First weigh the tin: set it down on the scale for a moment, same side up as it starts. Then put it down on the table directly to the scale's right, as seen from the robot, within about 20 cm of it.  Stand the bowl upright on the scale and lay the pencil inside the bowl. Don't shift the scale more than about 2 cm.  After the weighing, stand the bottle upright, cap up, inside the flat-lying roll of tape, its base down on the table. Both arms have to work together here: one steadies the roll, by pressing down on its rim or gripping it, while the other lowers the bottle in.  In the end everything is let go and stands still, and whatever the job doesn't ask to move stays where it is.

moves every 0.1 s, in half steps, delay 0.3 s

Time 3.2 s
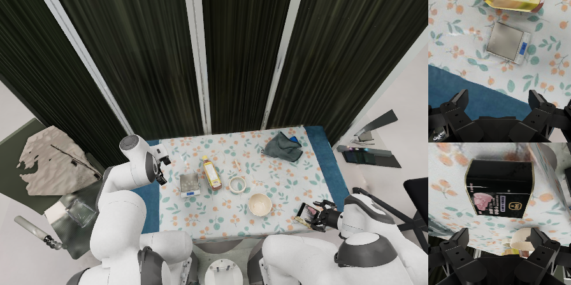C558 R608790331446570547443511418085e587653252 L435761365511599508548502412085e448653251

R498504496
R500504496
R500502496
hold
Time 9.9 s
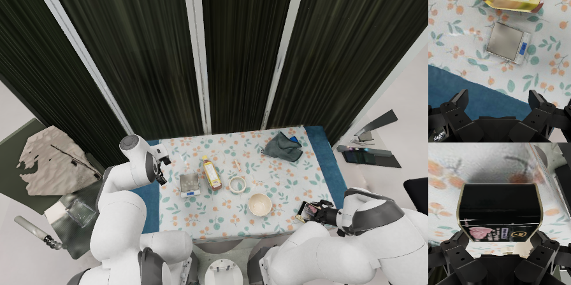C558 R610801334440570539445500416084e602654272 L435760365511599509548502412085e449653251

R466414534495482491490e206508775
R451434545490476485490e216528738
R452456549485472474490e234542682
R463476542484470466490
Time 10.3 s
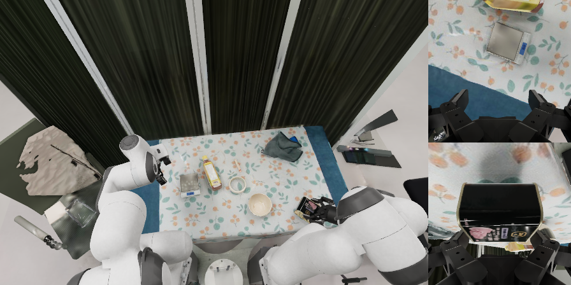C558 R606793338436561546441500419084e592652282 L435760365511599509548502412085e449653251

R483488524487478470490
R474486531494484481490
R465482542497488490490
R452476555498488496490
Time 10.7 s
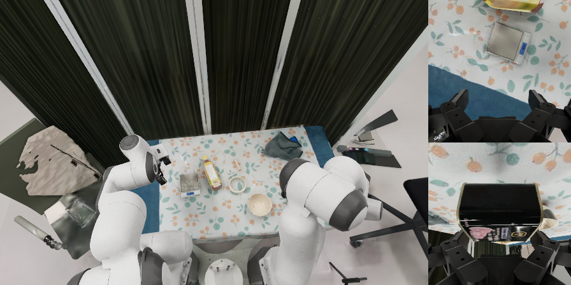C558 R596786347433565536452499412084e564653305 L435760365511599509548502412085e449653251

R460480548498492498490
R456478551498490498490
R452480553498490498490
R441478560500488498490
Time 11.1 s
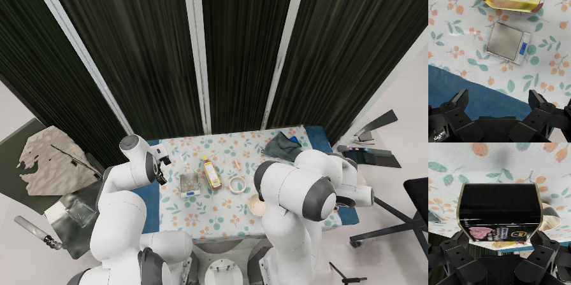C558 R590784353434569530459500409084e549657308 L435760365511599509548502412085e449653251

R452482549498490498490
R444484548498488496490
R440486548498488496490
R430484553498486498490
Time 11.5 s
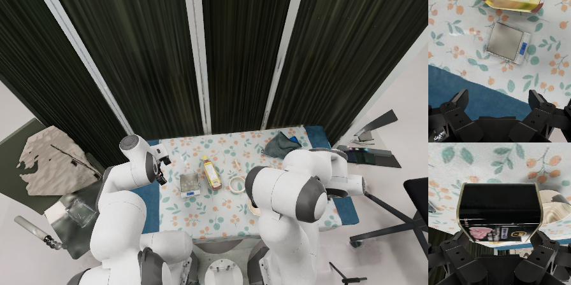C558 R582781361432568526464500407084e544658306 L435760365511599509548502412085e449653251

R443488542496488498490
R437488539496488498490
R434488537498488496490
R423488540498486498490
